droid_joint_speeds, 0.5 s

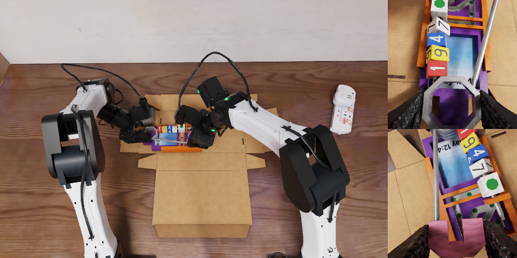R joints 31 121 92 -40 -24 -38, 381 52 75, 8 50 -86, 96 -27 -7, 49. L joints 6 133 100 -69 42 97, 411 194 48, -5 -67 -74, -99 -4 11, 52. Camera -13 41 818, 50 1 -87, 0 -100 -1

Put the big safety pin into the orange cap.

[-0.11, 0.47, 0.80, -0.60, -0.16, -0.60, 0.93, 0.00, 0.00, 0.00, 0.00, 0.00, 0.00, 0.88]
